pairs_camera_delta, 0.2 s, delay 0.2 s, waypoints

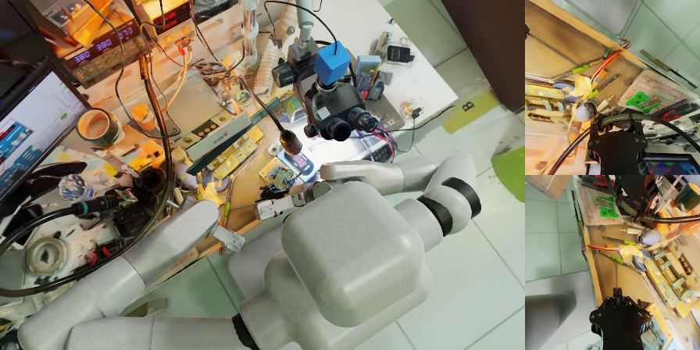R -6 79 1110, -69 17 70, -28 -96 -4, 3. L -216 105 1046, -31 8 95, -47 86 -22, 60. Camera 1131, 0 -25 -97

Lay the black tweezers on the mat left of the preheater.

R: position x=+1 y=+3 z=+3 rotation rx=-0.4 ry=+0.0 rz=-0.1 grip=-3 | L: position x=-1 y=+1 z=+0 rotation rx=-0.1 ry=+0.1 rz=-0.4 grip=+1
